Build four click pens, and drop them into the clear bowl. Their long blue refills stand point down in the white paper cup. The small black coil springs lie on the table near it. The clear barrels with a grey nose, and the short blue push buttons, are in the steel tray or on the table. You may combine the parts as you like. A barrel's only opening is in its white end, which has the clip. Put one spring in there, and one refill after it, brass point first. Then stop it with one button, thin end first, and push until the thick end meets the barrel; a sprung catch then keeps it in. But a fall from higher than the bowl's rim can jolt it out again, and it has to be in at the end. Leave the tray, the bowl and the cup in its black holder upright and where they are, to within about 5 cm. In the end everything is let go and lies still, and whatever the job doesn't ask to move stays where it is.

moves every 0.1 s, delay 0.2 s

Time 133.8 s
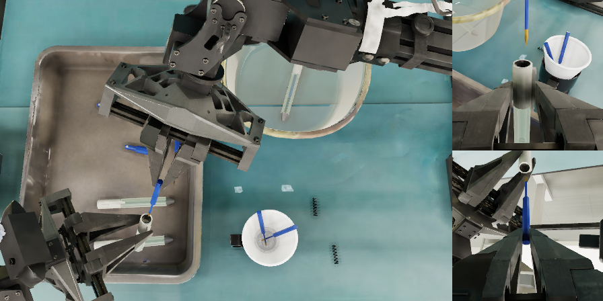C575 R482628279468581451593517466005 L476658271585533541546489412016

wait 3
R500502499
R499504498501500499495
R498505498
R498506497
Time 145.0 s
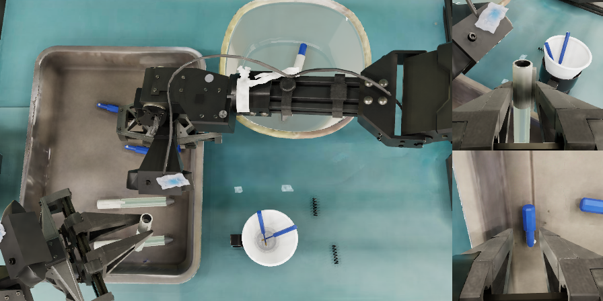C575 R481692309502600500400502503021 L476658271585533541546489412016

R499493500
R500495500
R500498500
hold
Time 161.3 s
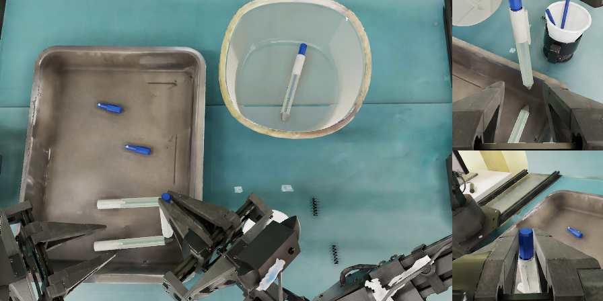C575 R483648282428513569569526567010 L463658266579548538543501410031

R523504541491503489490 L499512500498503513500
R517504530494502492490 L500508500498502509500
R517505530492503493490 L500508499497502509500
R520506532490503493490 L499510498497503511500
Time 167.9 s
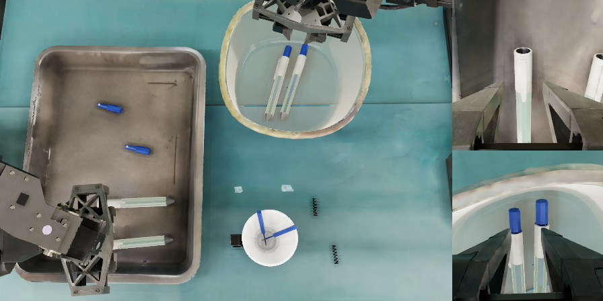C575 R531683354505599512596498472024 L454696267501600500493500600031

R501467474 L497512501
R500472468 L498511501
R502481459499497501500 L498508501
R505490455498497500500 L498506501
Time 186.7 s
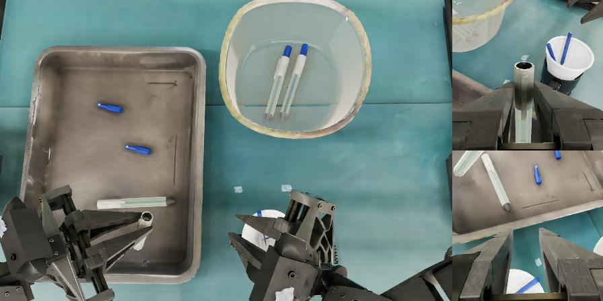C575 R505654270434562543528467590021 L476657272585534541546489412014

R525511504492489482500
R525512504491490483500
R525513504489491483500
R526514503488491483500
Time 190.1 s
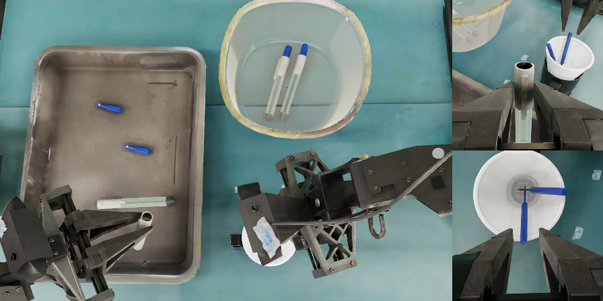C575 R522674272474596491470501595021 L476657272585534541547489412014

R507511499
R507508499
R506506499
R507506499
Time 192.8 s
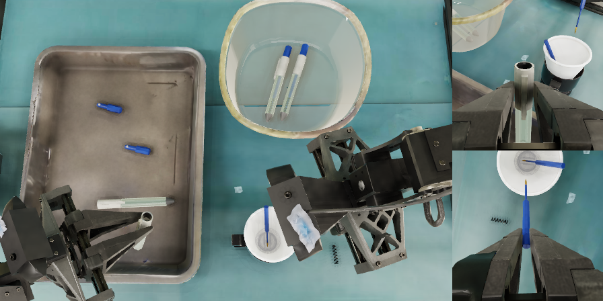C575 R531652273478597492468501595005 L476657272585534541547489412014

R495492501
R496493502
R497495502
R498498501
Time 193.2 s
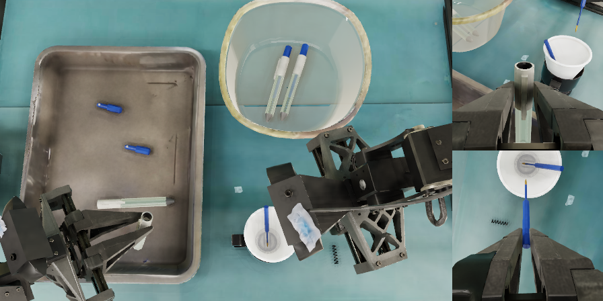C575 R530650273476597492468500595005 L476657272585534541547489412014

hold
hold
hold
R497499502498505499495
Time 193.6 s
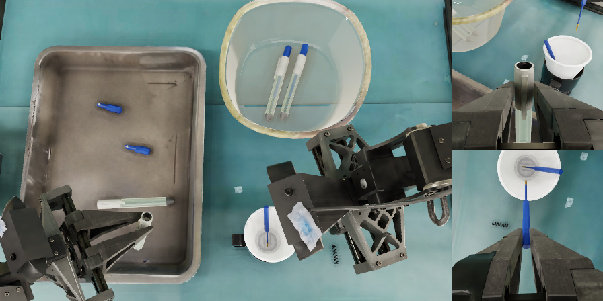C575 R529650273476597492469500595005 L476657272585534541547489412014

R493497502496509499495
R489495502493514498495
R487496502491518497495
R485495501491519497495
R485496501491519496495
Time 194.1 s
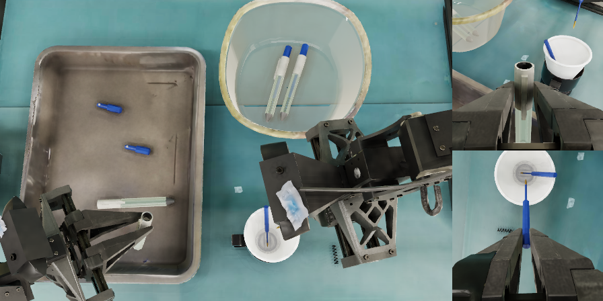C575 R525647274475596488488509599005 L476657272585534541547489412014

R484495500491519496495
R484495501490519496495
R483495502490519496495
R483494502490519496495
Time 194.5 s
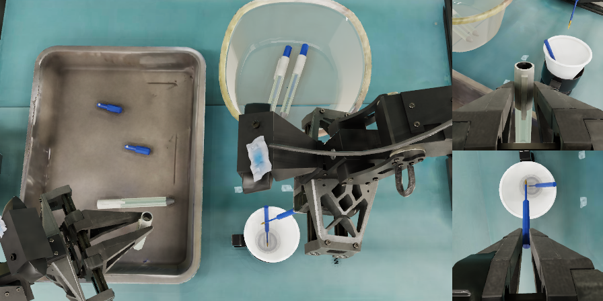C575 R520644275475595483513520597005 L476657272585534541547489412014

R483494501490519495495
R484493501491518495495
R483493501491518495495
R483493502490518495495
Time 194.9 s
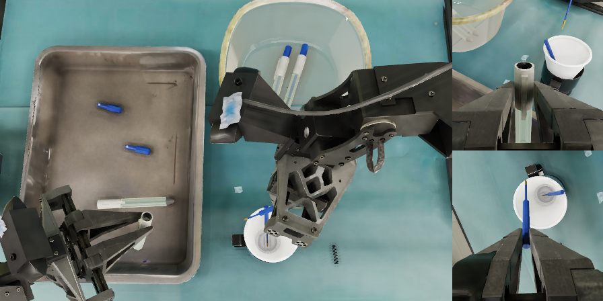C575 R514641276475595479535529589005 L476657272585534541547489412014

R482494501490518495495
R482493502490518494495
R482492502490518494495
R482492502490518494495
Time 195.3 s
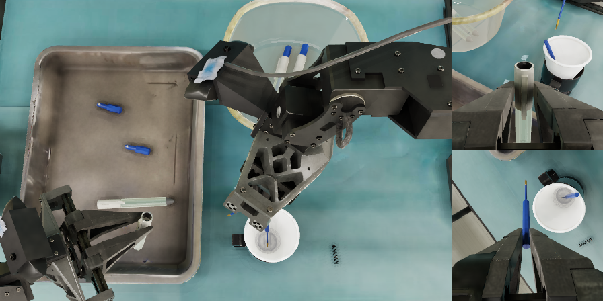C575 R508638277475593474557536574005 L476657272585534541547489412014

R481491501490518494495
R482491501490517494495
R481491501490517493495
R481490502490517493495
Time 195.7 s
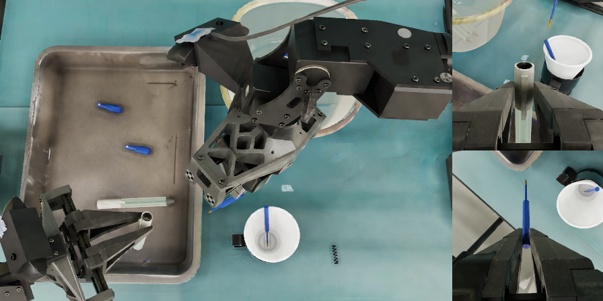C575 R500635278475591468578539550005 L476657272585534541547489412014

R481490502489517493495
R480490502489517493495
R480490502489516492495
R480489502490515492495
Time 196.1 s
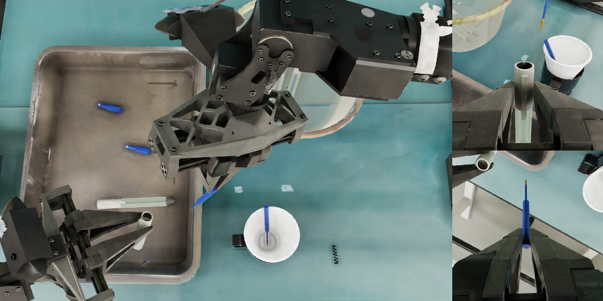C575 R494632279475589463589536528005 L476657272585534541547489412014

R487492501493510495495
R489493500494508496495
R489492499494507496495
R488494500494507496495
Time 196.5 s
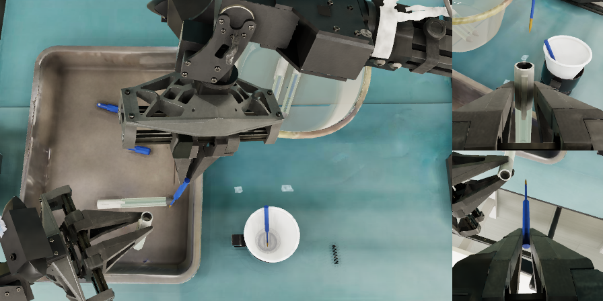C575 R488629280476587458595531510005 L476657272585534541547489412014

R490494501495506497495
R493498499496504498495
R495502498497502498495
R496504496
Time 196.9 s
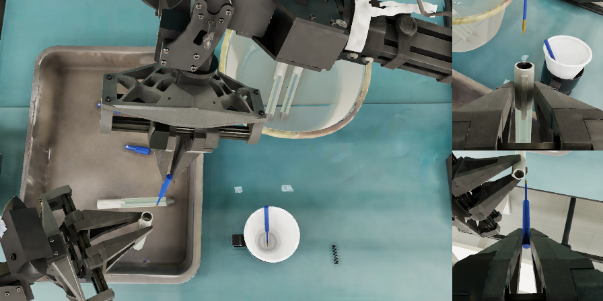C575 R483628281476586455596527499005 L476657272585534541547489412014

R497505496498501499495
R497503496
R499502496
R500501497
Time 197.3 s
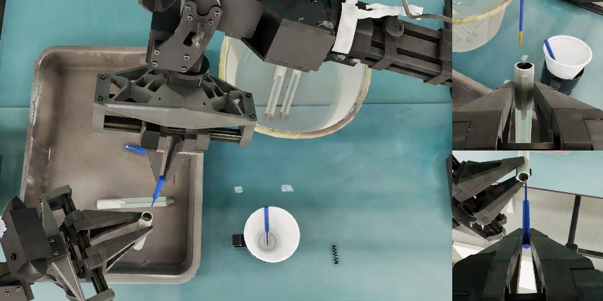C575 R482629281476586454597526497005 L476657272585534541547489412014

R501499497
R501499497
R501499497
R501499497
R501499498
R501499498
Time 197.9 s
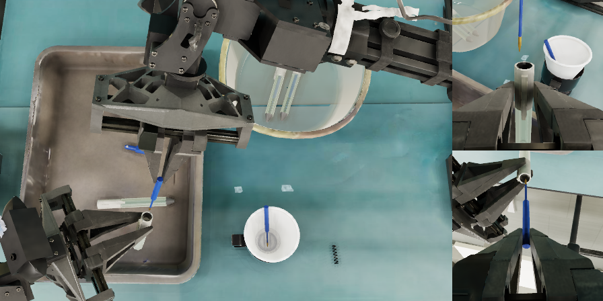C575 R482630280476585454597526497005 L476657272585534541547489412014

R501500498
R501499499
R501499499
hold
R500502498
R499503496501500500495
R499504495
R499505493502500500495
R500504494
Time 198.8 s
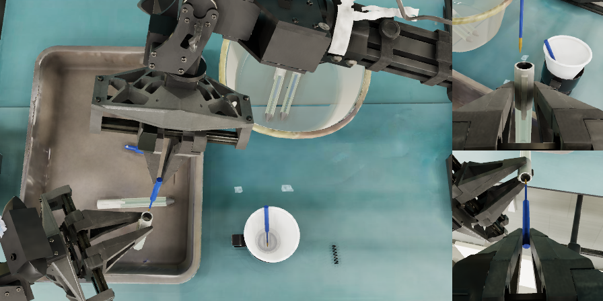C575 R481630280476585454597526497005 L476657272585534541547489412014

R501501496
R501499498
R501498499
R501498499
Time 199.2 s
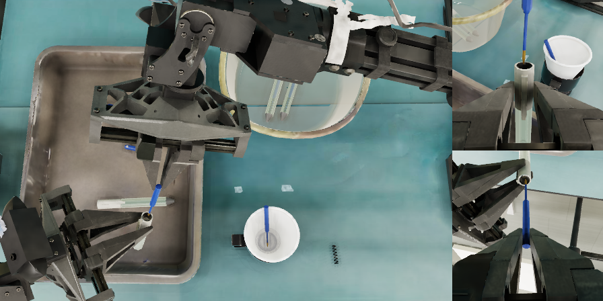C575 R481632279476586455597525497005 L476657272585534541547489412014

R501499498
R501499498
R501500498
R500501498
R500501497
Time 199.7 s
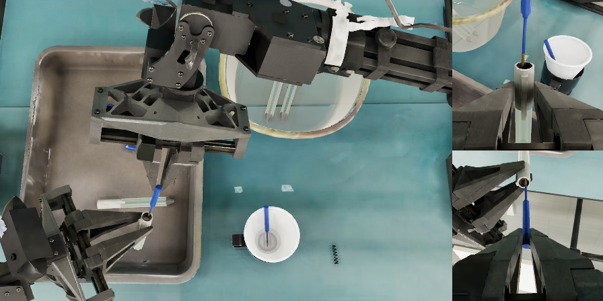C575 R481633279476586455597525497005 L476657272585534541547489412014

R500503497
R500504496
R500504497
R500505497
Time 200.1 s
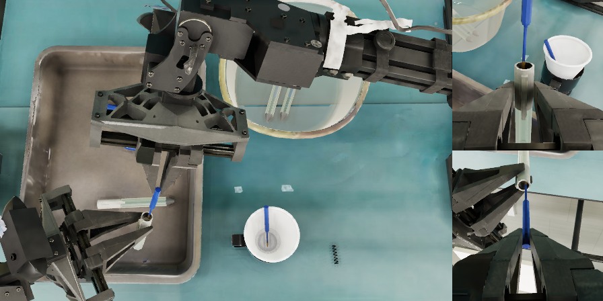C575 R481635278476586455597525496005 L476657272585534541547489412014

R500502498
R500502497
R500503498
R499504497
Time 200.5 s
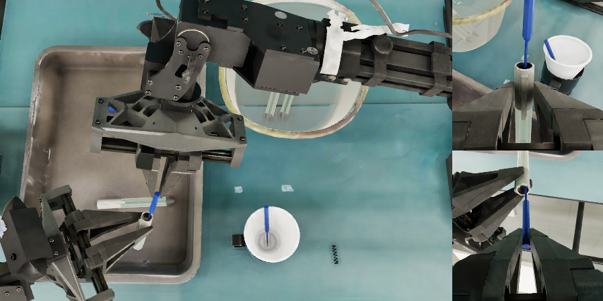C575 R480637278476586455597525496005 L476657272585534541547489412014

R499504496
R499505497
R499505498
R499506498
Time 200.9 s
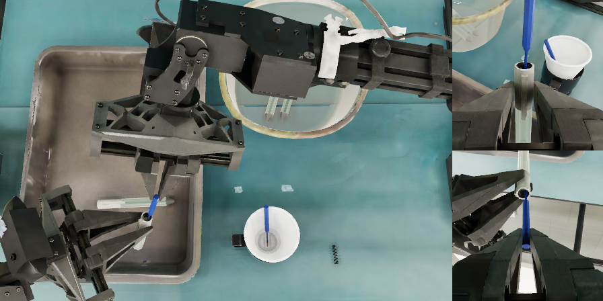C575 R480639277476586455597525496005 L476657272585534541547489412014

R499507498
R499507497
R499507496
R498508496
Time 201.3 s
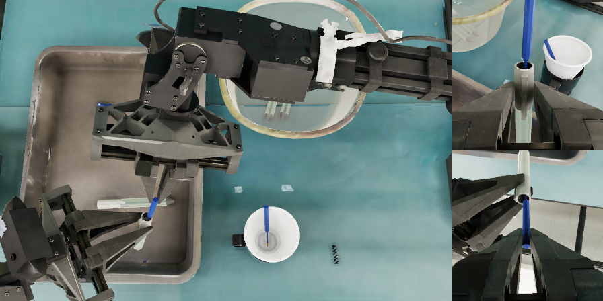C575 R479641277475586455597526496005 L476657272585534541547489412014

R498508497
R498509497
R498511496
R498512496
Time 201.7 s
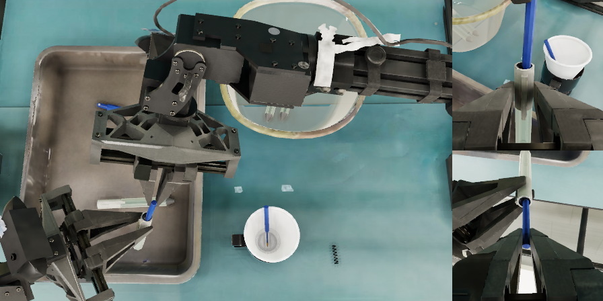C575 R478642276475586455596526496005 L476657272585534541547489412014

R498513495
R497514495
R497515495
R497515495
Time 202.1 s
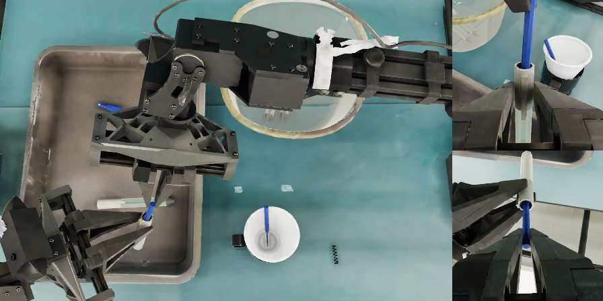C575 R478643276474586456596527496005 L476657272585534541547489412014

R497515495
R497514494
R497514494
R497514494
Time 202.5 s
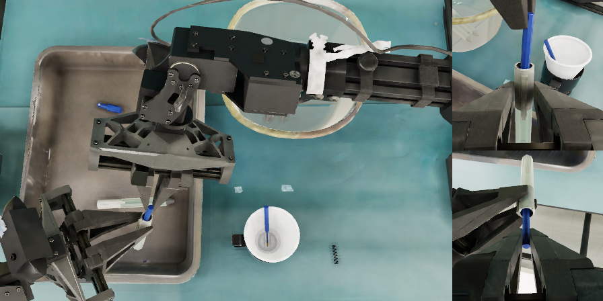C575 R477646275474586456596527496005 L476657272585534541547489412014

R498512494
R498511495
R498509496
R499508496
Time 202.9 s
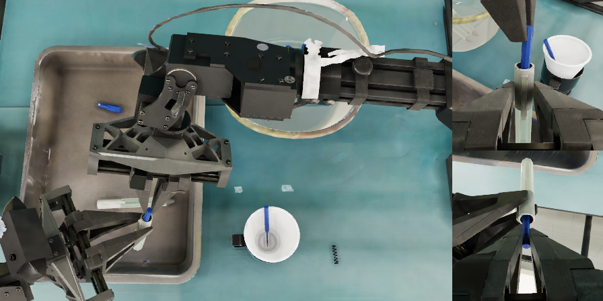C575 R476648275474586456596526496005 L476657271585534541546489412014

R499507496
R499507496
R499506497
R500503498
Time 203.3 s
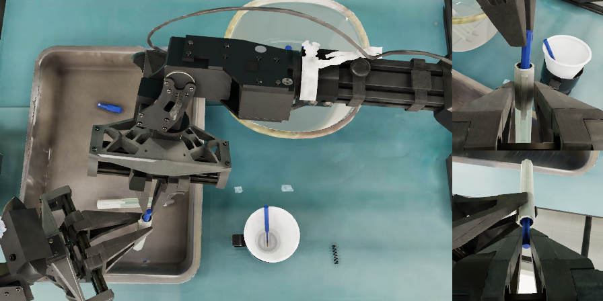C575 R476649274475586456596526496005 L476657271585534541546489412014

R500501497
hold
hold
R501500499500500499526
R501500498499500499526
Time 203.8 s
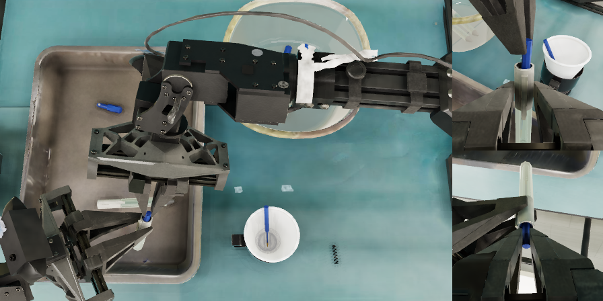C575 R476650274475586456597526497005 L476657271585534541546489412014

R500499500500500500519
R499498504
R499499506
R499499506
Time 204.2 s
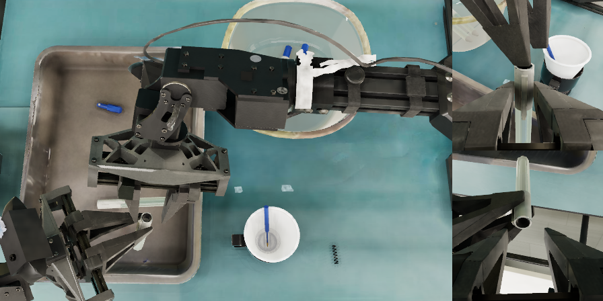C575 R476650272477586455597525498030 L476657271585534541546489412014

R499499505
R501490506
R503482508
R503467510501505500500
R503455510503509499500
R498469515504514498500
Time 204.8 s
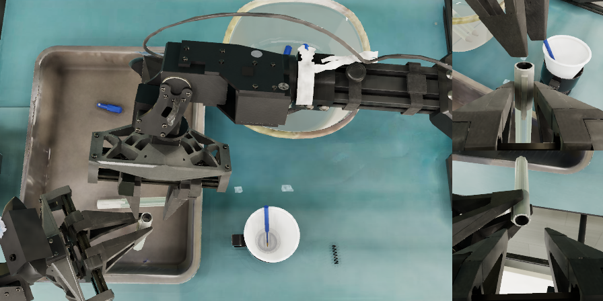C575 R477647274477587456597523496030 L476657271585534541546489412014

R493489521503518496500
R489507525502520495500
R487518528502521494500
R486523530502522495500
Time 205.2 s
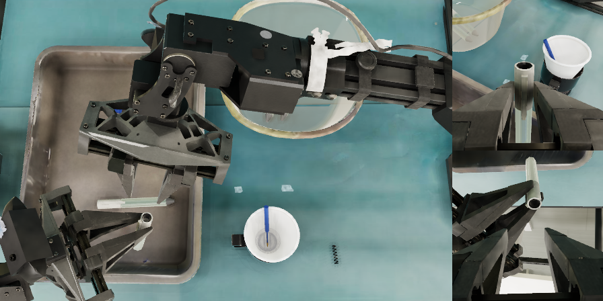C575 R476641279474589463596518477030 L476657271585534541546489412014

R485523531502523496500
R486526530501523495500
R487528530501522495500
R487529530501522495500
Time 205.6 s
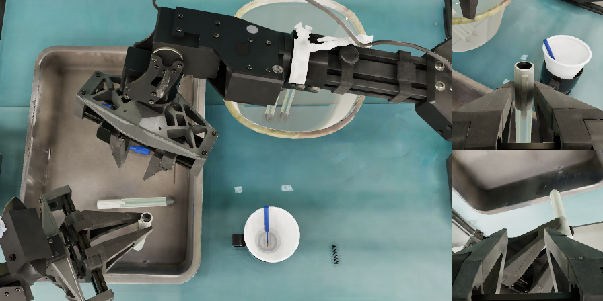C575 R471649289471592472586513451030 L476657271585534541546489412014

R486527531501522496500
R485525531501523498500
R485525532502523498500
R485525532502523499500
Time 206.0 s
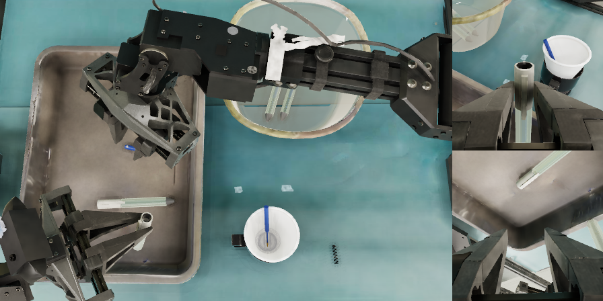C575 R466660301470594482567508426030 L476657271585534541546489412014

R485525532502522499500
R489515523502514500500
R489515523502514501500
R487517526501518501500
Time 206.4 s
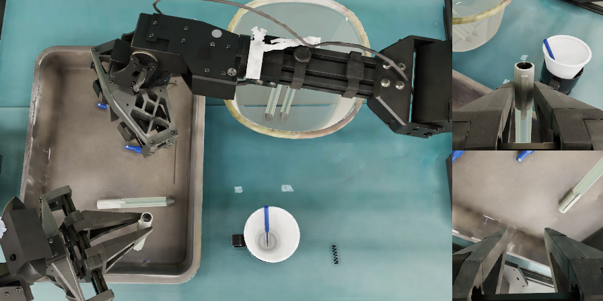C575 R461669310469595491548508413030 L476657271585534541546489412014

R490514520501514501500
R490515524501515501500
R488516525502517502500
R490515521502513501500
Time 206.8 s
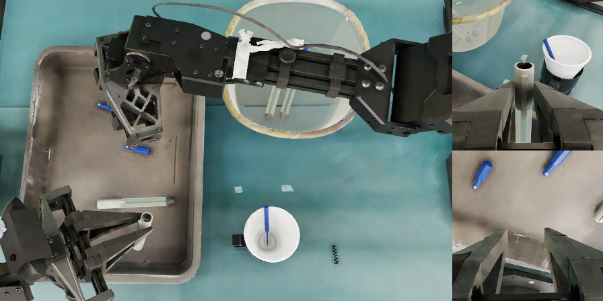C575 R458676317467595498530508405030 L476657271585534541546489412014

R492514518502512501500
R494513514501512502500
R495514513501511502500
R496513511502509502500
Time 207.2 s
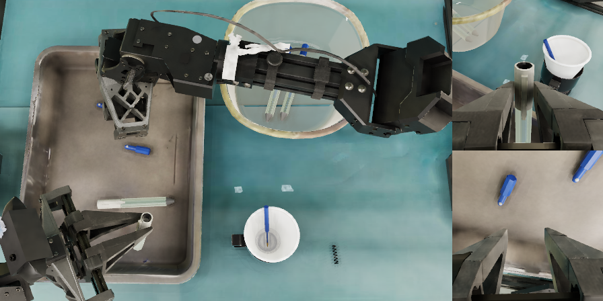C575 R455681322466594504515509402030 L476657271585534541546489412014

R499513509501507500500
R500511507501505500500
R501510505501504499500
R501509504501504500500
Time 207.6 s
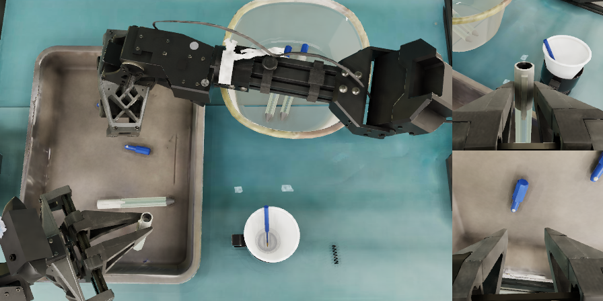C575 R454685324465593507507510401030 L476657271585534541546489412014

R502511503501504500500
R502509503501504500500
R501506502
R501503500
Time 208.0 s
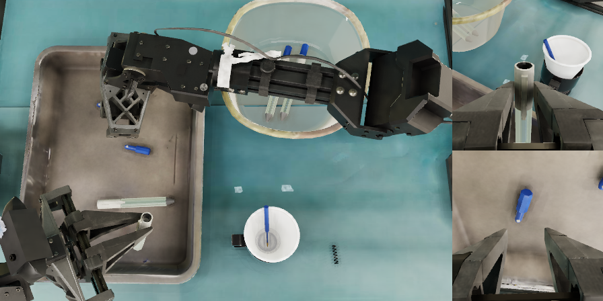C575 R454689325465593509502511401030 L476657271585534541546489412014

R502502499
R502502499
R502501499
hold
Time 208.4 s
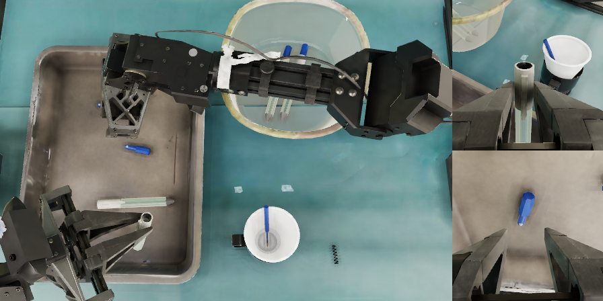C575 R454689325465593510501511401030 L476657271585534541546489412014

hold
hold
R500498499
R500498499
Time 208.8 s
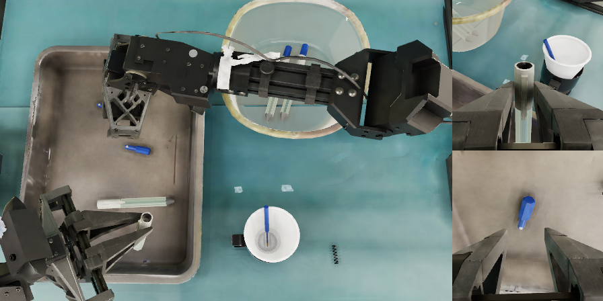C575 R454690326466594510501511401030 L476657271585534541546489412014

R500497500
R499497499
R499496499
R499496499
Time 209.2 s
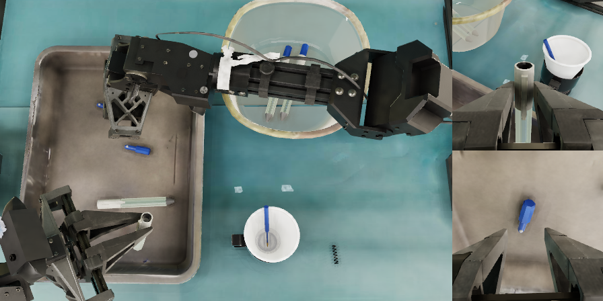C575 R454690326466594510501511401030 L476657271585534541546489412014

R499496500
R499496500
R499496499
R499496500
R499496500
R499497499
R499497499
R499498499
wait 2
R500505500
R501511501
R502520502500499500500
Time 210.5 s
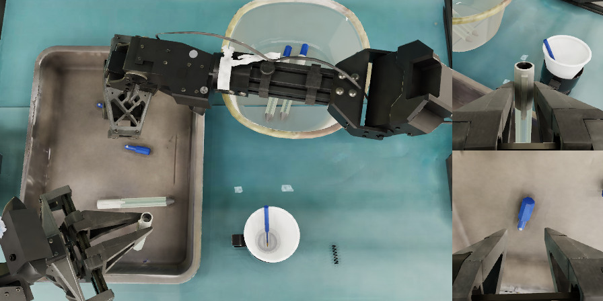C575 R454690325465593510501511401030 L476657271585534541546489412014

R503526502
R503524502
R504524504
R504523503
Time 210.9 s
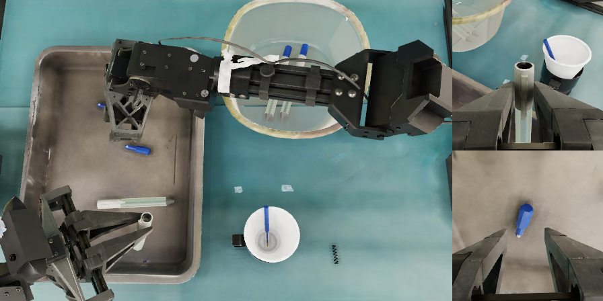C575 R454694325464593510502512401030 L476657271585534541546489412014

R505526505500499497500
R505524505500500497500
R505524504500500496500
R505523504500500496500
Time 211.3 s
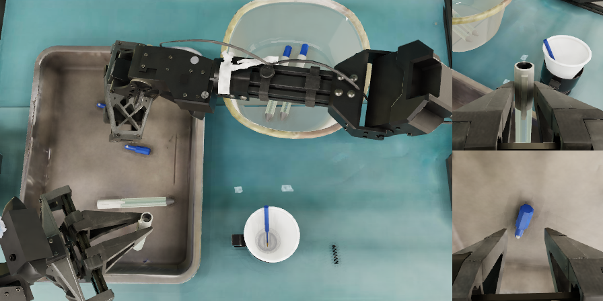C575 R453694325462592511502512401030 L476657271585534541546489412014

R504520504500500496500
R502516504
R502516504
R502516504
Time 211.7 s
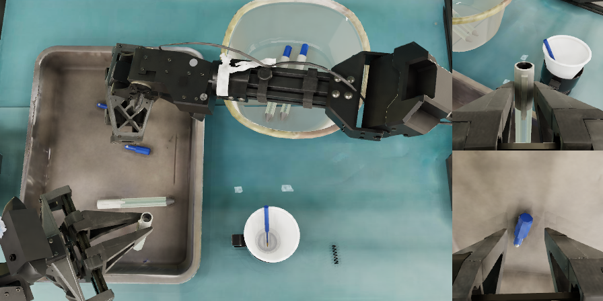C575 R453696326463592511502512401030 L476657271585534541546489412014

R502515505
R503516505
R503516504
R503515504
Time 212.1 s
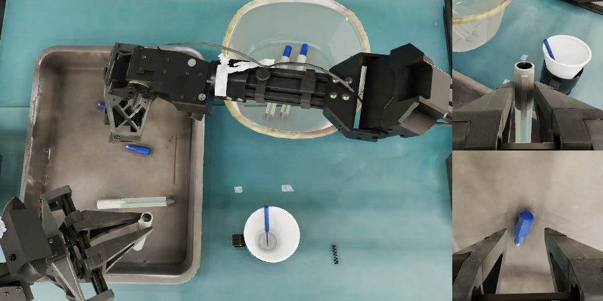C575 R452696326463592511502512401030 L476657271585534541546489412014

R503515503
R503512504500500498470
R502508503500500499470
R501499503500500500483
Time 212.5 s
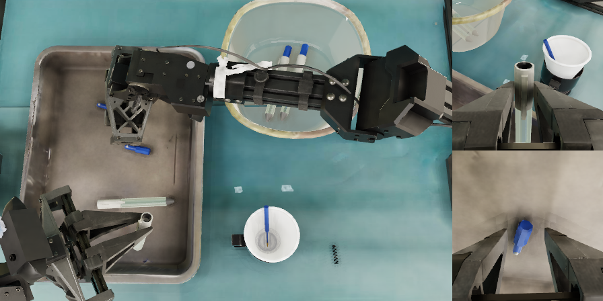C575 R453699326465593510503512401013 L476657271585534541546489412014

R501494501500500500490
R501482500500500500490
R501470498500501500490
R499466498
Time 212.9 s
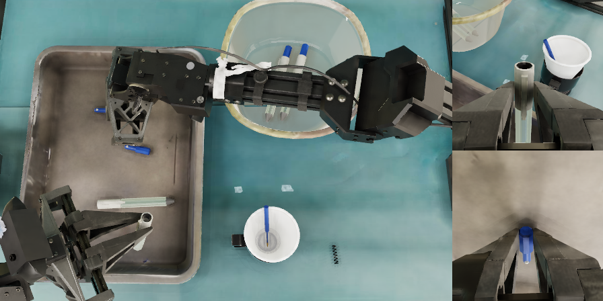C575 R454699326467594510503512401010 L476657271585534541546489412014

R497465499
R497472499
R497478499
R496482498
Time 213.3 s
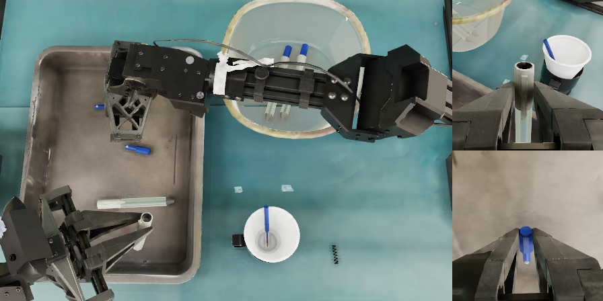C575 R454694326468594510503512401010 L476657271585534541546489412014

R496483499
R497484499
R497487499
R498492498
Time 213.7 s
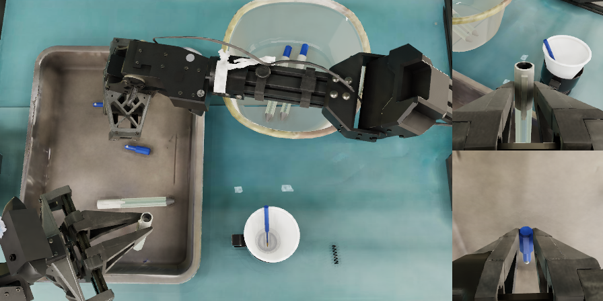C575 R454691326466594511502512401010 L476657271585534541546489412014

R500498498
hold
R500500498
R501502498
